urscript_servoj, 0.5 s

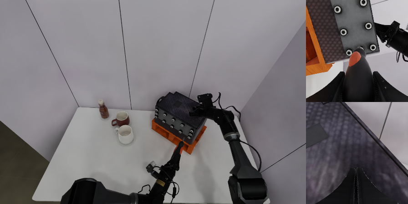R joints 5 99 -98 17 45 -24, 492 -209 265, 71 30 -64, 39 -92 -1, 0. L joints -82 103 -58 -65 -65 -32, 237 -101 207, 89 -46 -3, -9 -22 97, 32. Camera -66 8 901, 68 2 -74, 6 -100 3
servoj([0.0834, 1.7333, -1.7119, 0.2949, 0.7940, -0.4235]) # right
rq_move(255) # right
servoj([-1.4381, 1.8057, -1.0174, -1.1431, -1.1294, -0.5592]) # left
rq_move(173) # left

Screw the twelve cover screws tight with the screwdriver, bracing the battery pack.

servoj([0.0819, 1.7447, -1.7143, 0.2935, 0.8139, -0.4293]) # right
servoj([-1.4433, 1.7962, -1.0039, -1.1427, -1.1319, -0.5708]) # left
rq_move(255) # left
